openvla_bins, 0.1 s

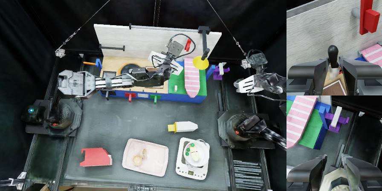R 425 -56 799, -15 -14 98, 97 -23 12, 25. L 116 -190 842, 26 -60 75, 89 46 6, 15. Camera 990, 1 -38 -93

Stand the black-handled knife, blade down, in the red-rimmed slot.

128 128 128 128 128 128 109 131 125 138 128 127 127 0
